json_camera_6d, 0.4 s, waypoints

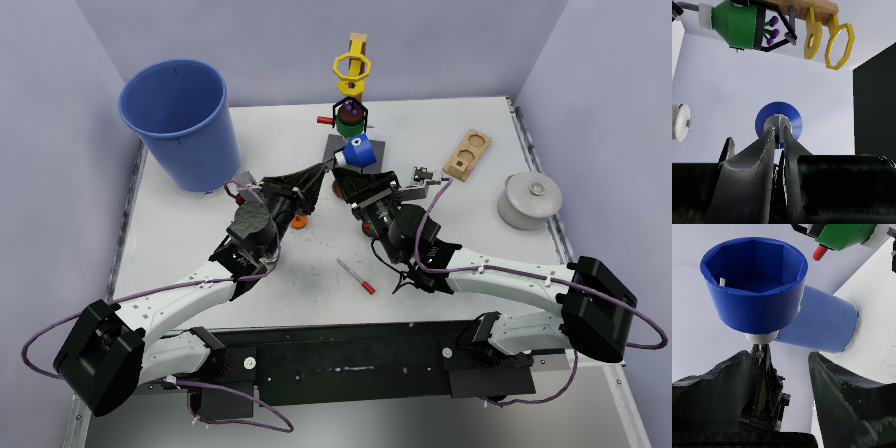R 15 -90 790, -39 -84 37, 27 28 92, 53. L -33 -107 787, 39 -84 37, -28 -49 -83, 6. Camera 957, 0 -47 -88
{"right": {"position": [0.015, -0.090, 0.790], "rotation": [0.880, -0.460, -0.114, 0.266, 0.278, 0.923], "gripper": 0.053}, "left": {"position": [-0.033, -0.107, 0.787], "rotation": [-0.879, -0.219, 0.423, -0.276, -0.491, -0.827], "gripper": 0.006}}

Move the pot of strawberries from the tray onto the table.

{"right": {"position": [0.010, -0.116, 0.781], "rotation": [0.899, -0.433, -0.070, 0.204, 0.270, 0.941], "gripper": 0.053}, "left": {"position": [-0.033, -0.106, 0.788], "rotation": [-0.879, -0.219, 0.423, -0.276, -0.491, -0.827], "gripper": 0.000}}
